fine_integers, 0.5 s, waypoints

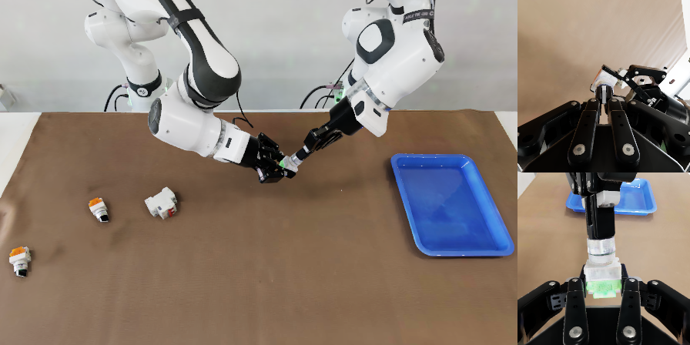R 533 68 193, -6 82 -57, 100 7 0, 38. L 527 101 241, 9 -61 -79, 55 -63 55, 9. Camera 1052 -30 880, -59 3 -80, 3 100 2
53250,6837,19332,-15773,-16880,-8228,3822,52664,10052,24068,23616,7538,-1384,909

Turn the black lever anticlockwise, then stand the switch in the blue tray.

53236,6825,19302,-15760,-16868,-8239,0,52517,10039,24191,20115,15465,-4259,11
